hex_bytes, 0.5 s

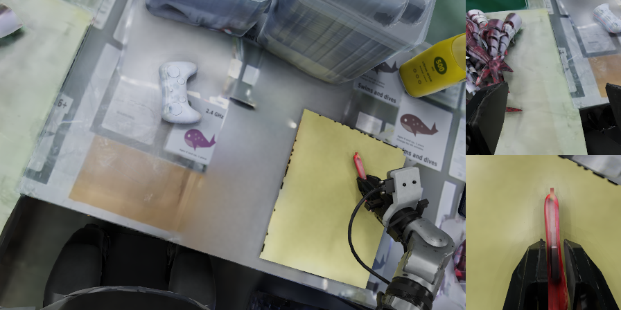R 431 683 68, -17 72 67, 97 1 24, 14. L -245 502 52, 42 59 69, 87 -5 -49, 80. Camera 704, 24 96 15, 97 -24 0

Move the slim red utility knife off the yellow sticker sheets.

8E18057017F8807803FF6800800800800800800000
